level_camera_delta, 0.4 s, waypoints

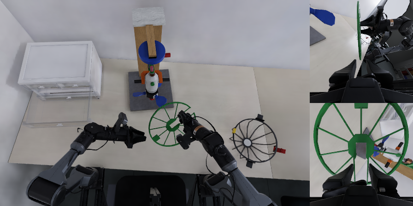R 144 837 259, -33 71 62, -57 -67 47, 43. L -40 851 182, 93 37 1, 27 -67 -70, 27. Camera 1088, 2 93 37, 100 -2 0

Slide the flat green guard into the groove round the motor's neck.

R499492500503501502457 L529517498500500500499
